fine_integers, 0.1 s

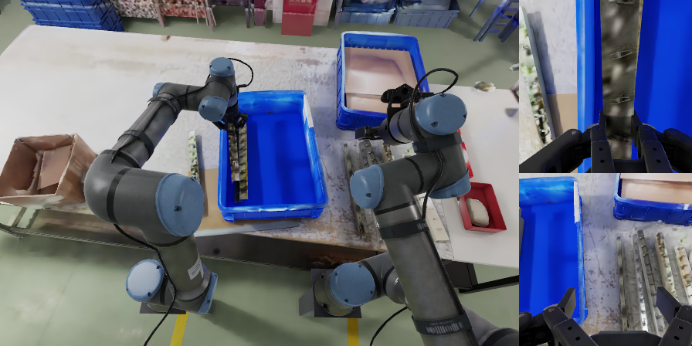R 374 -370 434, 49 0 -87, 0 -100 0, 88. L 563 86 216, -1 0 -100, 12 -99 0, 27. Camera -125 -50 1085, 50 2 -87, 2 -100 -1
37401,-37007,43370,-30372,64,-7998,8759,56263,8604,21561,31326,1870,-91,2730

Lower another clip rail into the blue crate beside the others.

37402,-37009,43372,-30372,64,-7999,8760,56445,1873,21041,31358,1157,-26,2
